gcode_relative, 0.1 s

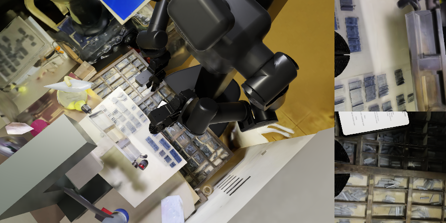R 158 -148 -143, 31 3 -95, 8 -100 0, 17. L 309 54 57, 60 -8 -80, -13 -99 0, 1. Camera 385 219 1176, -15 -16 -98, -74 67 1

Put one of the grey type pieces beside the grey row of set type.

T1 G91 G1 X-3.3 Y-0.7 Z-5.4 A-0.1 B0.7 C0.1 S17.0
T2 G91 G1 X3.8 Y-1.8 Z-1.7 A-0.2 B-0.3 C-0.5 S0.0
